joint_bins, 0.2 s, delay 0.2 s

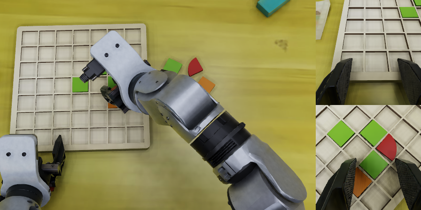R joints -63 -9 39 28 41 58 -1, 358 51 23, 43 45 -79, 71 -70 -1, 44. L joints 5 47 -26 -29 -52 18 40, 263 165 16, 84 1 -55, 2 -100 0, 53. Camera 100 -19 705, 31 0 -95, 1 -100 0

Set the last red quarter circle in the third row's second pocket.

128 128 129 128 127 128 128 138 128 128 128 128 127 128 127 163
